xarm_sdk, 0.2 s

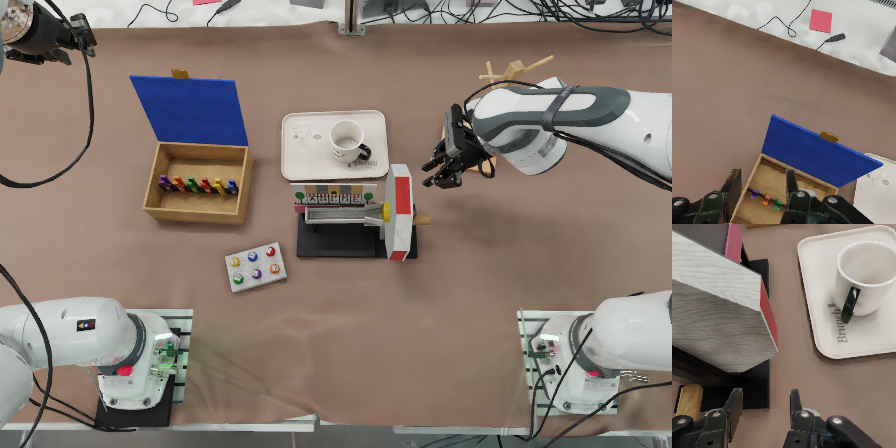R 393 -187 147, -9 57 -82, 99 -5 -14, 40. L 469 493 479, 42 8 -91, 35 -93 7, 38. Camera -43 27 1046, 32 1 -95, 0 -100 -1
right.set_servo_cartesian([392.6, -186.7, 147.2, -170.0, -34.1, 81.5])
right.set_gripper_position(400)
left.set_servo_cartesian([469.4, 493.4, 479.4, 175.3, -24.7, 22.6])
left.set_gripper_position(376)

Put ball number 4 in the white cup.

right.set_servo_cartesian([382.5, -187.9, 162.6, -171.3, -36.7, 83.6])
right.set_gripper_position(398)
left.set_servo_cartesian([467.9, 500.0, 486.9, 179.6, -28.0, 13.4])
left.set_gripper_position(378)
